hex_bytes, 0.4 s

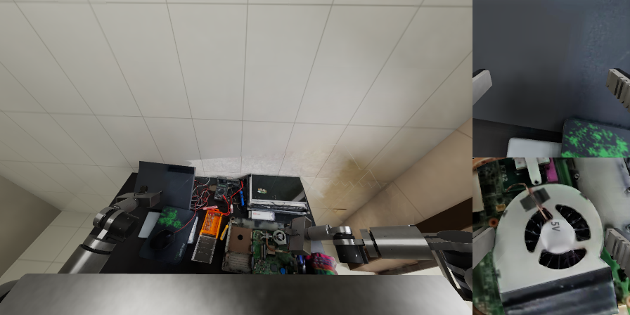R 233 801 258, -50 84 20, 36 0 93, 71. L -425 677 429, -1 67 74, 100 1 1, 78. Base. Camera 841, 1 70 72, 100 -1 0

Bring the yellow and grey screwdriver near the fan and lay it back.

7DB7D482480A7F380F00080080080080080080001A800800800
